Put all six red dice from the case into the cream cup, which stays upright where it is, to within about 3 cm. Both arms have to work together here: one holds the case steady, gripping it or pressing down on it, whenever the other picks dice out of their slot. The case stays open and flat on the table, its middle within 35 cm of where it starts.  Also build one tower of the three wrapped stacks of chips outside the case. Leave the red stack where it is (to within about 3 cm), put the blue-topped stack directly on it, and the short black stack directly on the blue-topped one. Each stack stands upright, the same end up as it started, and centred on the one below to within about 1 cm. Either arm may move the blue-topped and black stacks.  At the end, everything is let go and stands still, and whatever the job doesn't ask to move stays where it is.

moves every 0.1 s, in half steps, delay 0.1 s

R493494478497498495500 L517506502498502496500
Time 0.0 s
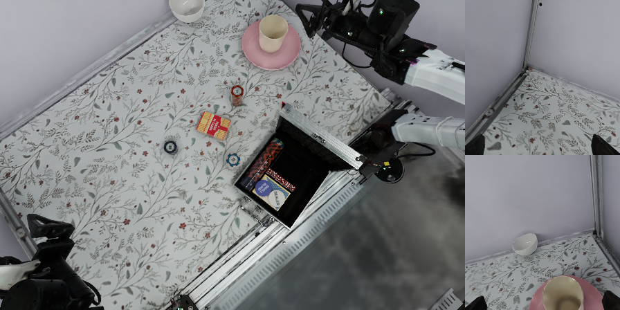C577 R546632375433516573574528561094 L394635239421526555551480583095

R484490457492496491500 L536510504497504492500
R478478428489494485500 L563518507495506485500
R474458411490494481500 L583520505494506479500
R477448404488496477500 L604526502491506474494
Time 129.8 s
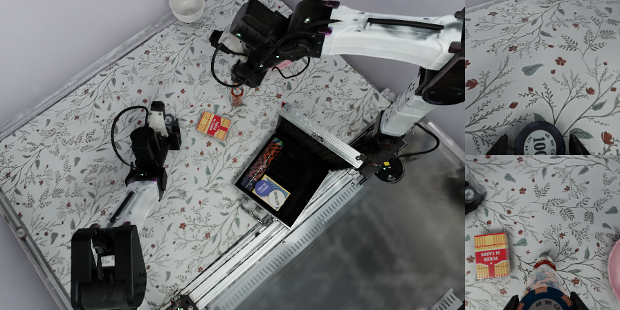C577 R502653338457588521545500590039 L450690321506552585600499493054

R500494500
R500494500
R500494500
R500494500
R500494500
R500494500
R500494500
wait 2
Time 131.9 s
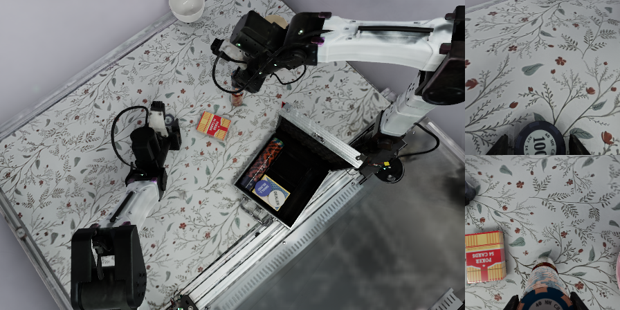C577 R502660338457588521545500590039 L450690320506552585600499493054

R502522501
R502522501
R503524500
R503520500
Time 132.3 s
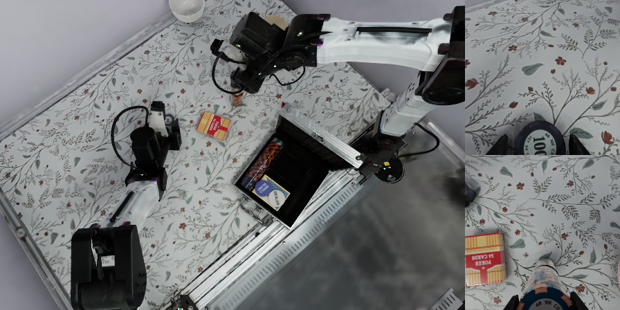C577 R502661338456587522545500590039 L450690320506552585600499493054

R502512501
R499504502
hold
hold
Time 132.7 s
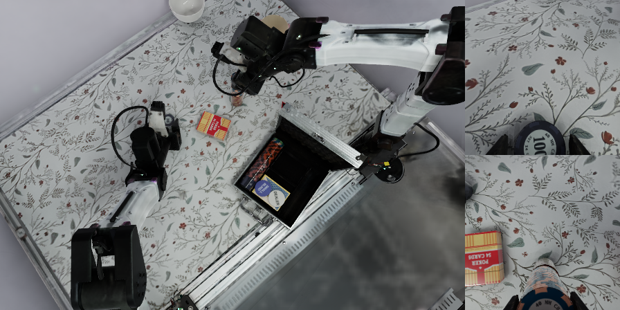C577 R502662338456587522544500590039 L450690320506552585600499493054

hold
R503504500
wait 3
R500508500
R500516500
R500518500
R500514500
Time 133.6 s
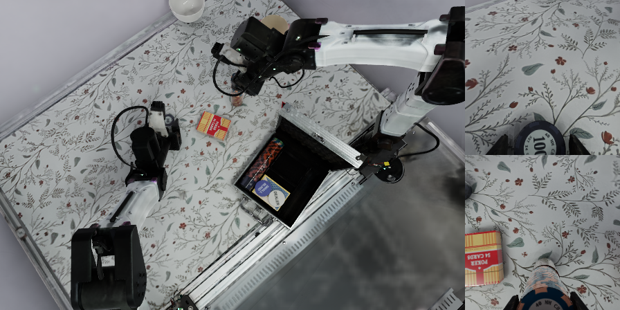C577 R503664338456587521544500590039 L450690320506552585600499493054

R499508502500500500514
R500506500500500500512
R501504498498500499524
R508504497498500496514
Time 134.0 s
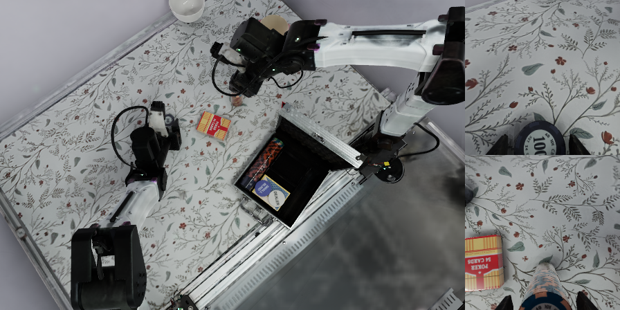C577 R501663339454586522544501590055 L450690320506552585600499493054

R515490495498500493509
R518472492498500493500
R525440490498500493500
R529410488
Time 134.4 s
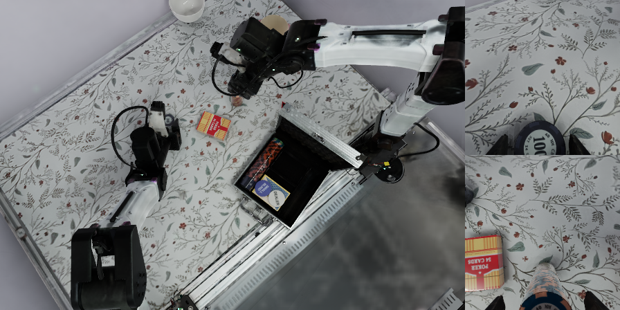C577 R501663339455586522544500590064 L450690320506552585600499493054

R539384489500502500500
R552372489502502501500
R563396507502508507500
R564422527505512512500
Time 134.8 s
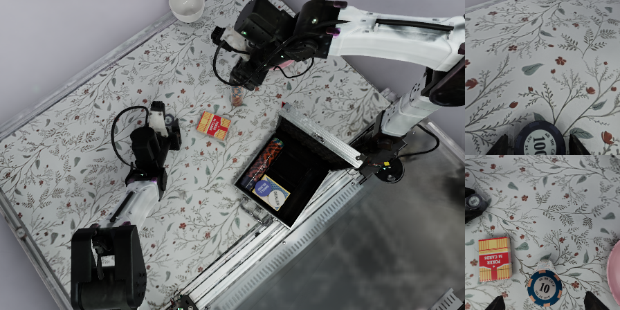C577 R503645338450584524545501589064 L450690320506552585600499493054

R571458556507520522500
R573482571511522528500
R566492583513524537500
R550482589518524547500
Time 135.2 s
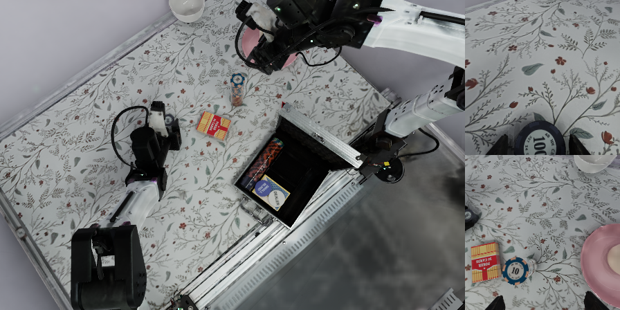C577 R514642347446578532554503584064 L450690320506552585600499493054

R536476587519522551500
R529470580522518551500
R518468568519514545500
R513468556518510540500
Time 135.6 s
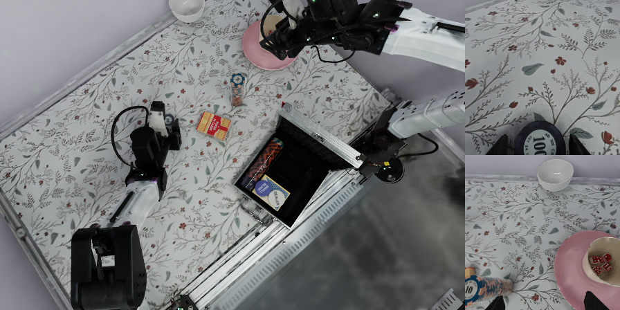C577 R524643361438564546564508576064 L450690320506552585600499493054

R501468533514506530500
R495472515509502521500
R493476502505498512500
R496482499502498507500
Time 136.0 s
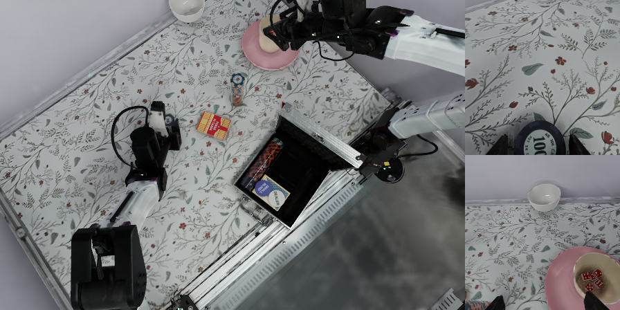C577 R525641367433552552566511574064 L450690320506552585600499493054

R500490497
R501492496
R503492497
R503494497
